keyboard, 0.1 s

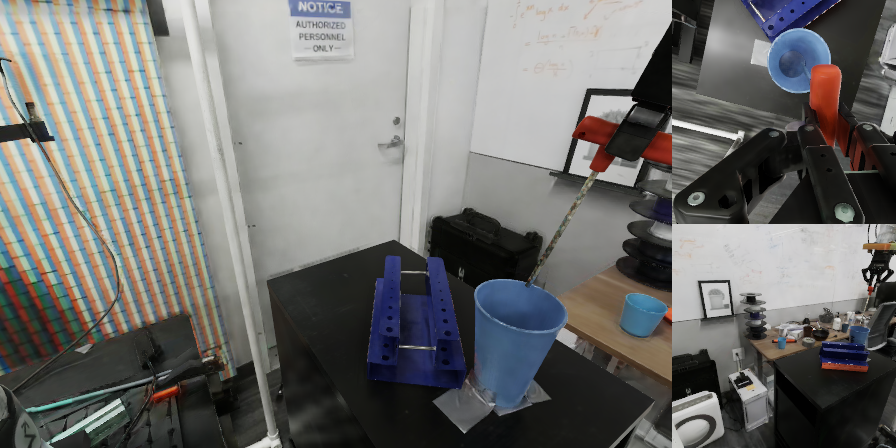R 223 57 256, -19 96 19, 72 0 70, 18. Camera 373, -2 42 91, 100 4 0

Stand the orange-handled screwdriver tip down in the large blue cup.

> f7 x18
